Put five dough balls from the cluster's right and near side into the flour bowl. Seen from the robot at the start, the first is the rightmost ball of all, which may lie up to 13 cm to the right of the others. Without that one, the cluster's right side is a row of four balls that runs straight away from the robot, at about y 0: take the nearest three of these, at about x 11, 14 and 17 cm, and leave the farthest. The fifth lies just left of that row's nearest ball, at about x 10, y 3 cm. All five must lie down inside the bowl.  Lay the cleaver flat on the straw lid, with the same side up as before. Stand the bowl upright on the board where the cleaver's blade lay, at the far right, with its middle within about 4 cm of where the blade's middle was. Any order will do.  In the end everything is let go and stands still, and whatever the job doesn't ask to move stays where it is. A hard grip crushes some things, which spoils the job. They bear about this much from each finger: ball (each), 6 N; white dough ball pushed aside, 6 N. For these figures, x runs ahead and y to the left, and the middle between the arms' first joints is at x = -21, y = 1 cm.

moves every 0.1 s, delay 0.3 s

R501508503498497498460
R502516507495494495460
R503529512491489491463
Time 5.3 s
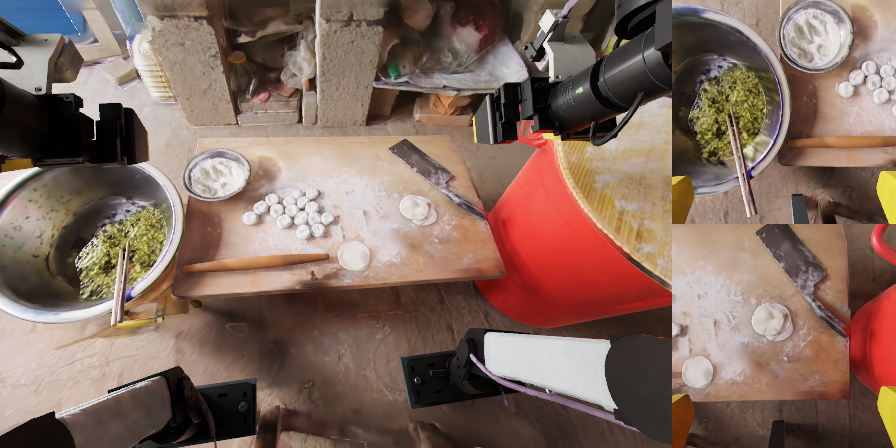C560 R568576333493589546599501513094 L433577313495590544599499514095

R504538516488486489483
R505543517487483487492
R506542517488482486500
R506541517489481485500
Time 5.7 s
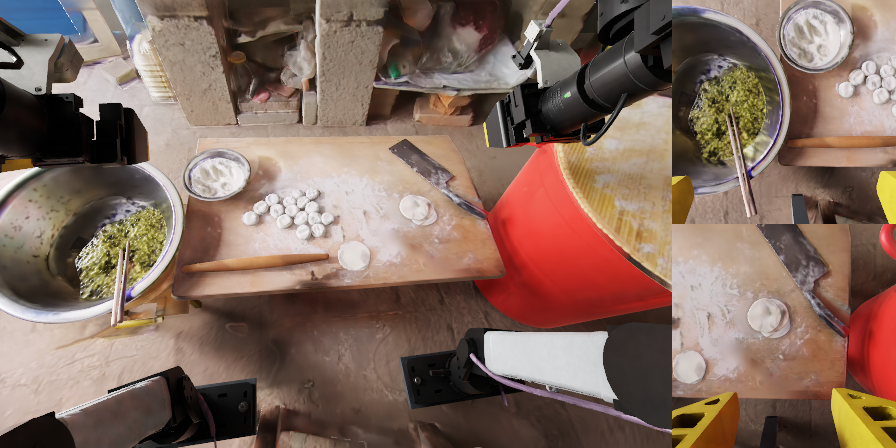C560 R568582335494591540598498519043 L433577313495590544599499514095

R506540518489481485500
R506541518488481485500
R507541517487481485500
R507542516487481485500
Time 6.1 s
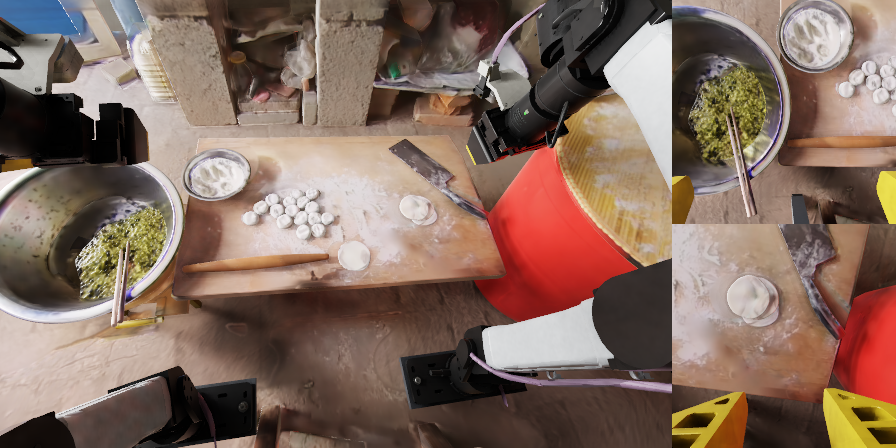C560 R570596340500596526593490536039 L433577313495590544599499514095

R507542515487481485500
R506529509490486489500
R507529509491487489500
R508531510490487489500
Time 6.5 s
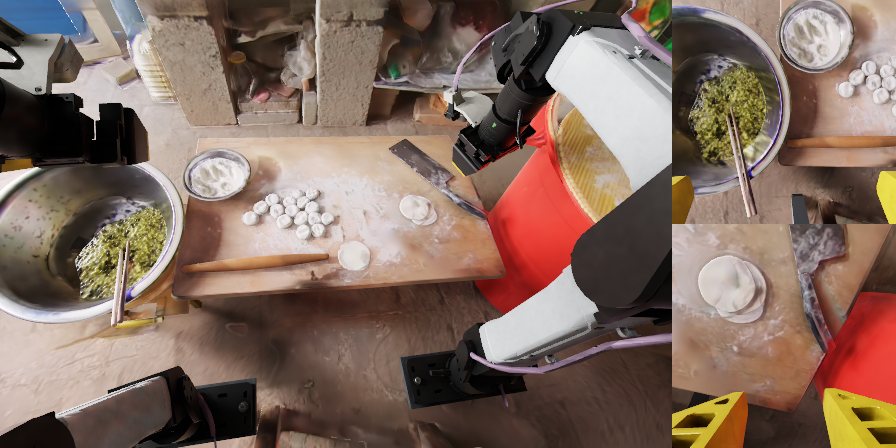C560 R571609346510598515583484553039 L433577313495590544599499514095

R507533510490488490500
R507539511489489491500
R508536512491490492500
R508534511492491492500
